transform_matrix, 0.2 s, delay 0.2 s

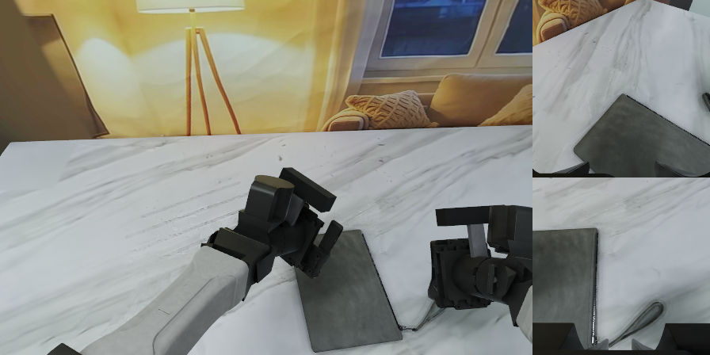R 410 -295 104, 61 9 -79, 9 -99 -5, 26. L 505 -83 116, 56 -62 -54, -74 -68 1, 74. Camera 102 -7 696, 71 0 -70, -2 -100 -2
right matrix: 0.786 0.088 0.611 0.410 0.039 -0.995 0.093 -0.295 0.616 -0.049 -0.786 0.104; gripper: 0.026
left matrix: 0.377 -0.736 0.563 0.505 -0.391 -0.677 -0.623 -0.083 0.840 0.014 -0.543 0.116; gripper: 0.074

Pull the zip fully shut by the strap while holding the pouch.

right matrix: 0.783 0.088 0.616 0.411 0.040 -0.995 0.092 -0.295 0.621 -0.047 -0.783 0.107; gripper: 0.025
left matrix: 0.353 -0.742 0.570 0.506 -0.384 -0.671 -0.635 -0.084 0.853 0.005 -0.521 0.129
